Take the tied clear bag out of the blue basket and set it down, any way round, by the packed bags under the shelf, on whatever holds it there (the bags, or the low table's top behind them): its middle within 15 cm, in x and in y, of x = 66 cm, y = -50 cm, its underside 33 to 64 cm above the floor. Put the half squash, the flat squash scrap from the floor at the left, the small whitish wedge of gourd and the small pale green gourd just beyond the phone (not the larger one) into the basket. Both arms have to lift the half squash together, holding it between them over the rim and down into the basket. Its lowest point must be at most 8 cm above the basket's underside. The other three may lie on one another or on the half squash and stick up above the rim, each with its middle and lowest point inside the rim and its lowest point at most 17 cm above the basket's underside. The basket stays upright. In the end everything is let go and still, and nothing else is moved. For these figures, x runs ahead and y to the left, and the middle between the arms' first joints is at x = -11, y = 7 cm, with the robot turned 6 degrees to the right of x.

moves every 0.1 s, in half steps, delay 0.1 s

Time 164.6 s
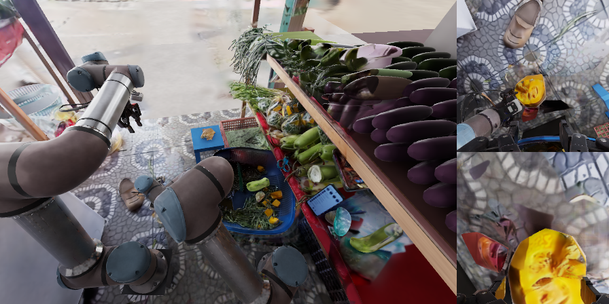C550 R430754371519596522404513526088 L397656413524595480530512595052

R490514459492498501500
R496508478
R499504488
R499504492
R500502496
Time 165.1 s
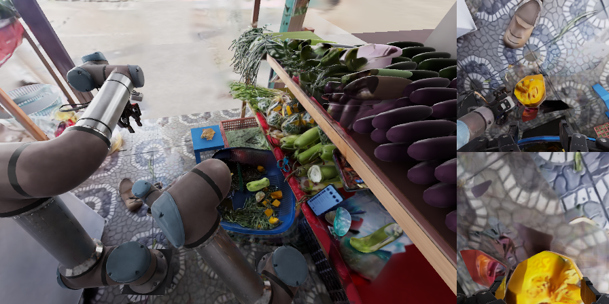C550 R427757362518597517404513523088 L397656413524595480530512595052

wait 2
L504508504500502500500
L511530513500510498500
L522566526500524498500
L538610541498542496500
L553654553498560496500
